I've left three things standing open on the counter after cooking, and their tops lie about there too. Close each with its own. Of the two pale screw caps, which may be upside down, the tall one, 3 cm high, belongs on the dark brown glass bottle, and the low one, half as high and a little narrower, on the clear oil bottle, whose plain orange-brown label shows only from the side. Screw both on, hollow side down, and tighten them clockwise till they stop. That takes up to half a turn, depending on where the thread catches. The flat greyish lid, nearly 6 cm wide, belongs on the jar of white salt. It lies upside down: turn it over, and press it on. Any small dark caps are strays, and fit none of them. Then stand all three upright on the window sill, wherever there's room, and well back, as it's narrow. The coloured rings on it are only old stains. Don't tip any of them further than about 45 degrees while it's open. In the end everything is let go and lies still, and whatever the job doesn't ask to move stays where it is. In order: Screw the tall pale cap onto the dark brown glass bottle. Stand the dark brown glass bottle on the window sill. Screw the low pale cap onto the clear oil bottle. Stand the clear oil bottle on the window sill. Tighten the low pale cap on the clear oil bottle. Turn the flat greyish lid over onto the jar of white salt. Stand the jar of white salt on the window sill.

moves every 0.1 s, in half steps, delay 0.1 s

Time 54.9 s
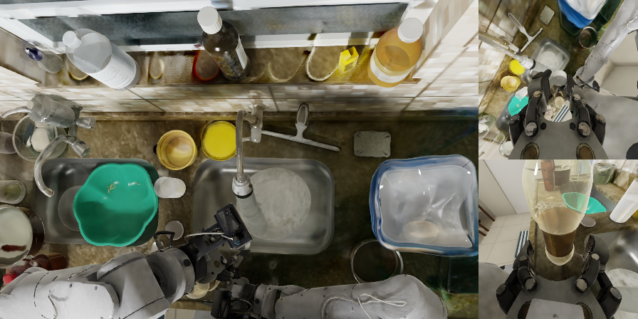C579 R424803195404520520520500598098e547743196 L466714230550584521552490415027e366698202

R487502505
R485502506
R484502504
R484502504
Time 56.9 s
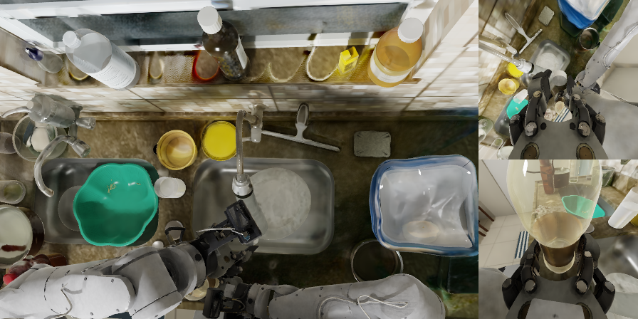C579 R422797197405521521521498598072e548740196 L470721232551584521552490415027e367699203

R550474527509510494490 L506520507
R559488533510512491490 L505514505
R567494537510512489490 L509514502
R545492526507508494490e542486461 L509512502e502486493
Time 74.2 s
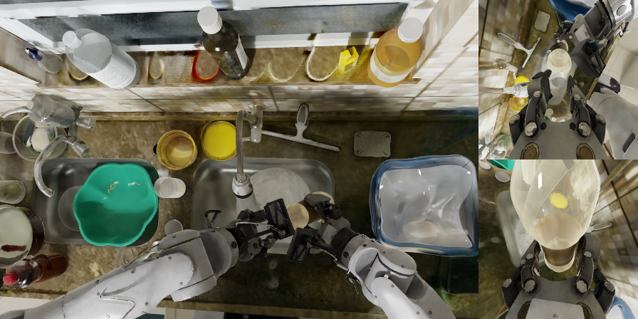C579 R493768245432552552533459585072e579726147 L480736237551584521529506405027e378674188

R496494499 L502504500535556516490e496514515
R496494499 L500504500532556515490e490520519
R498496500 L502502500532556513490
L500502502534556514490
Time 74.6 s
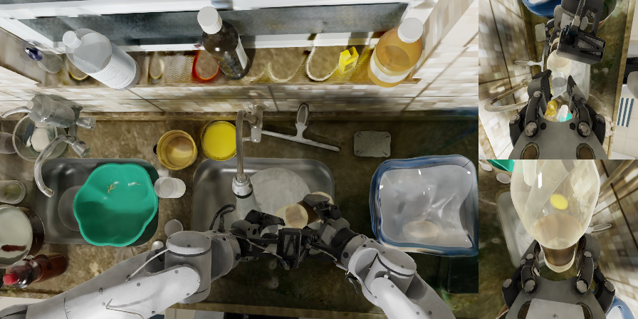C579 R492767245432552552533459585072e579726147 L481737236550584521485533407027e378676190

L500502500532556515490
L500502500532556515490e488530526
L502502501534556512490e485538532
L504502501532558513490
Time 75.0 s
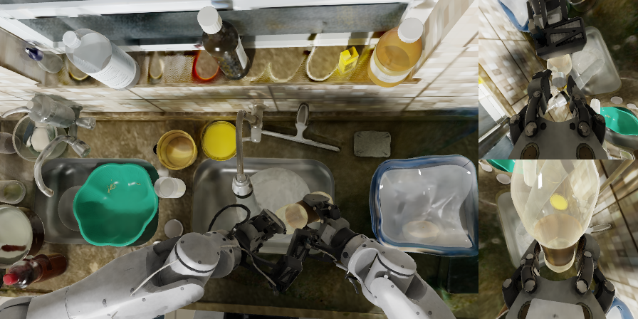C579 R492767245432551552533458585072e579725147 L480737236549584522444550434027e376680193

L502502500532558513490
L504502499532556513490
L504504499532556513490e501494496
L500502500534558514490
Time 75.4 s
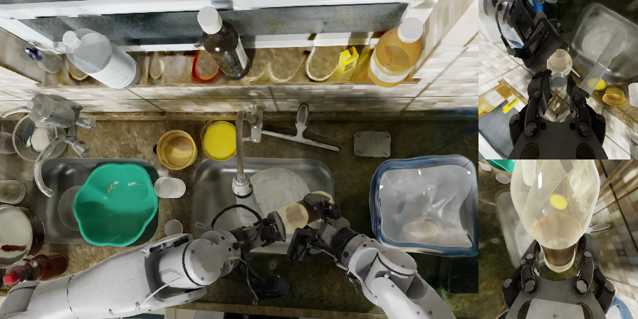C579 R492767245432551552533458585072e579725147 L481737236550584521419554478027e374686197

L500502500535558516490
L502502500537560516490
R497502497 L500504500537558516490e512462472
L500504500535558516490e512466472
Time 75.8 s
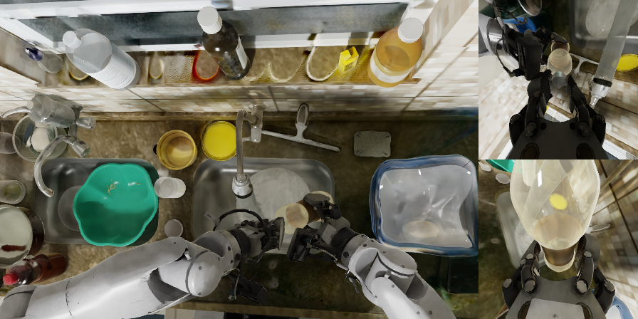C579 R492767245432551552533458585072e579725147 L481737236551584521415545528028e375683195

L498504500535558518490
L498506500535556516490
L498506500535556516490
L498506499535558518490
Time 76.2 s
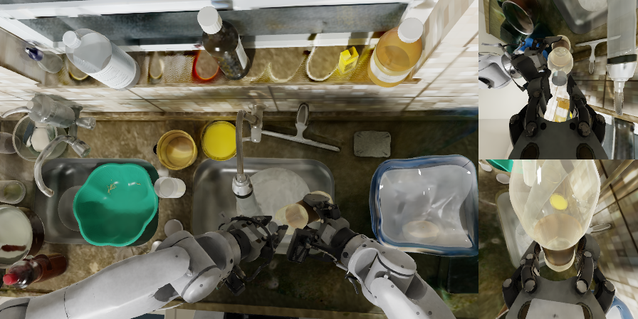C579 R492767245432551552533458585072e579725147 L481737236551583521433523571028e376678192

L498506499535558516490
L498506500535558516490
L498506500535556516490
L498506500535556516490e498506507
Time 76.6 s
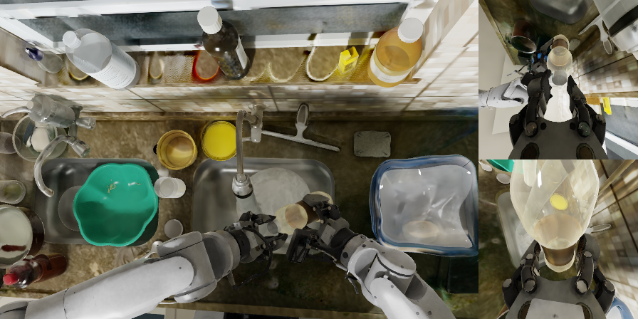C579 R492767245432551552533458585072e579725147 L480737236551584521470494595028e376677191

L500504498535558516490e496508507
L500504500525546510490
L500504500518532508490
L500504500509516504490
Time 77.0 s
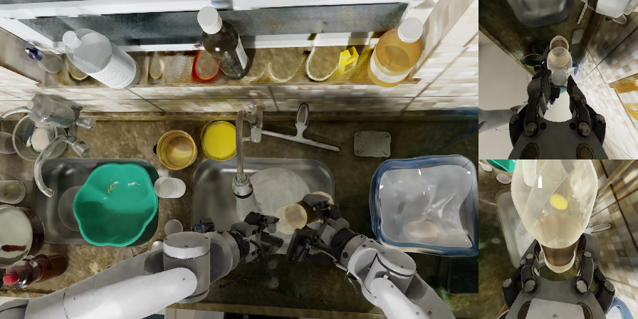C579 R492767245432551552533458585072e579725147 L480737236550584521508471595028e376678191

hold
hold
hold
L502502500500500500523
